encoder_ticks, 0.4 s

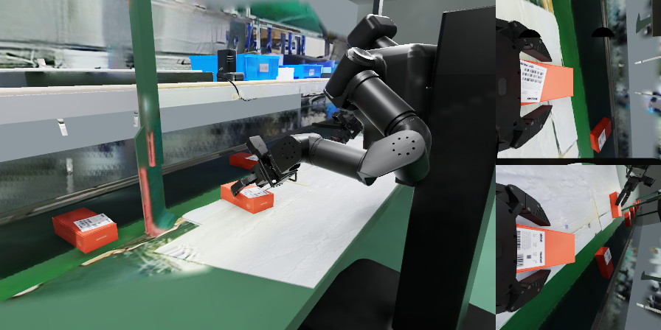R joints 12 -46 -7 -108 -10 21 69, 407 -260 25, 25 69 -67, 94 -35 -1, 108. L joints 53 15 36 -147 32 46 -8, 295 368 34, 74 -2 -67, -2 -100 0, 108. Camera -468 1031 433, 71 -64 -29, -67 -74 0
2187,1529,1971,823,1938,2282,2830,108,2656,2219,2453,375,2410,2567,1957,108

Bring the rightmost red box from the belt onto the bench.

2218,1500,1898,764,1904,2332,2860,108,2603,2245,2465,279,2538,2704,2103,107
